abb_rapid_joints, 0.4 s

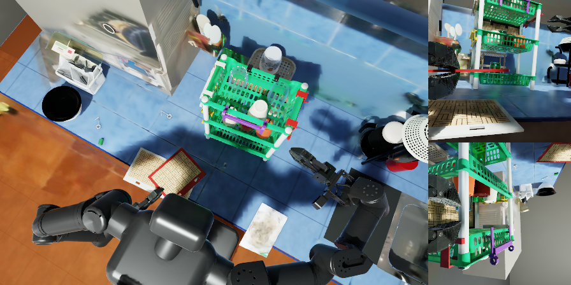R joints -68 -54 59 -47 59 -87 -40, 500 -227 376, 22 97 -7, 4 6 100, 25. L joints 51 48 -37 -105 -60 24 64, 141 203 92, 94 -33 0, -3 -8 -100, 4. Camera 124 -81 1435, 24 12 -96, 46 -89 0
T_ROB_R: MoveAbsJ [-68.4,-54.1,58.9,-47.3,59.4,-86.9,-39.5], vmax, fine, tool0;
T_ROB_R: g_MoveTo 24.5;
T_ROB_L: MoveAbsJ [51.2,47.7,-36.8,-105.1,-60.3,24.3,63.9], vmax, fine, tool0;
T_ROB_L: g_MoveTo 3.9;

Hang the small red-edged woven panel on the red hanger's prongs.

T_ROB_R: MoveAbsJ [-68.8,-54.8,69.5,-58.7,77.8,-86.5,-59.7], vmax, fine, tool0;
T_ROB_R: g_MoveTo 25.8;
T_ROB_L: MoveAbsJ [36.3,63.4,-36.5,-108.5,-61.0,-0.8,55.8], vmax, fine, tool0;
T_ROB_L: g_MoveTo 0.0;
